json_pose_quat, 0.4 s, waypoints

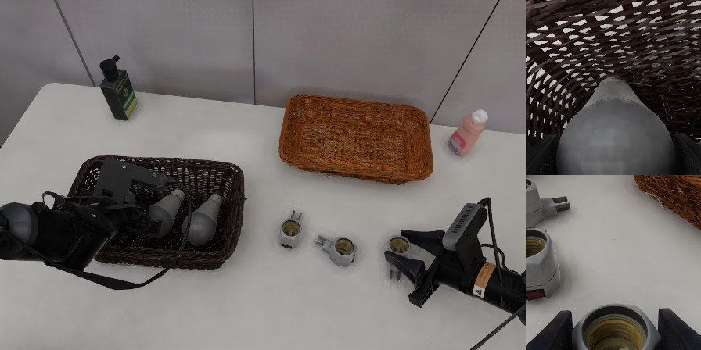R 315 -252 41, 50 76 -42, 84 -54 3, 46. L 304 243 71, 60 23 -77, 0 -96 -28, 58. Camera 0 -57 675, 56 8 -83, 15 -99 0
{"right": {"position": [0.315, -0.252, 0.041], "rotation": [0.249, -0.736, -0.411, -0.478], "gripper": 0.046}, "left": {"position": [0.304, 0.243, 0.071], "rotation": [0.135, -0.939, 0.044, -0.312], "gripper": 0.058}}

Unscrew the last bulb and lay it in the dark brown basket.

{"right": {"position": [0.302, -0.244, 0.031], "rotation": [0.271, -0.735, -0.410, -0.466], "gripper": 0.043}, "left": {"position": [0.297, 0.240, 0.059], "rotation": [0.128, -0.949, 0.050, -0.283], "gripper": 0.057}}
